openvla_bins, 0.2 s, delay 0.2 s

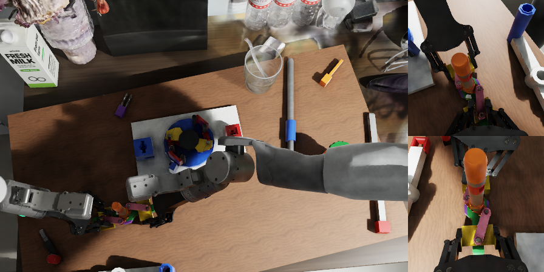R -127 160 956, -69 40 60, -25 -91 32, 45. L -206 173 929, 71 31 63, -13 94 -32, 17. Camera 1042, 0 -32 -95

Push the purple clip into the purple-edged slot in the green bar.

128 128 128 128 128 128 116 115 117 118 128 122 112 118
